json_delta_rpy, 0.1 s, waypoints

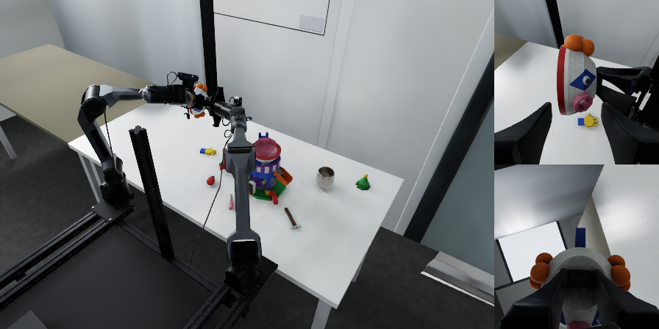R 451 220 266, 30 94 -18, -34 -8 -94, 30. L 368 227 305, 71 41 -57, 44 -89 -10, 57. Camera -458 -636 948, 63 45 -63, 59 -81 1

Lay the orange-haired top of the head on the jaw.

{"right": {"position": {"x": -1.1, "y": 0.2, "z": 0.7}, "rotation": {"roll": 0.5, "pitch": -0.2, "yaw": -0.3}, "grip": 0.17}, "left": {"position": {"x": -7.6, "y": -2.6, "z": 5.2}, "rotation": {"roll": -0.5, "pitch": 0.6, "yaw": 0.2}, "grip": 0.57}}
